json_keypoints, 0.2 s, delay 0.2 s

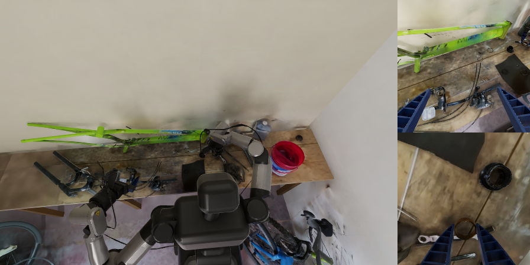R 449 -99 46, -4 8 -100, 90 43 0, 33. L 241 409 325, 75 -32 -57, -39 -92 2, 102. Camera -99 45 1293, 51 -3 -86, -9 -100 -2
{"right": {"points": [453.9, -109.0, 165.5, 425.7, -110.6, 46.0, 473.2, -88.3, 46.0]}, "left": {"points": [151.0, 447.5, 394.4, 217.5, 352.2, 326.4, 264.8, 464.8, 324.5]}}

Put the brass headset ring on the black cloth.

{"right": {"points": [413.4, -67.7, 173.3, 394.0, -44.3, 55.3, 435.3, -42.9, 56.1]}}
